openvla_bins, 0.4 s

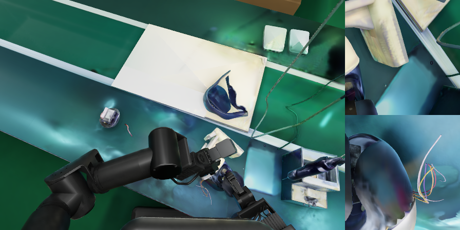R 223 257 763, -23 -33 92, -43 -81 -40, 90. L 159 166 736, 55 11 83, 39 85 -37, 3. Camera 892, 0 -40 -92

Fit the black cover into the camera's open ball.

124 127 135 128 128 128 116 128 128 128 128 128 128 6
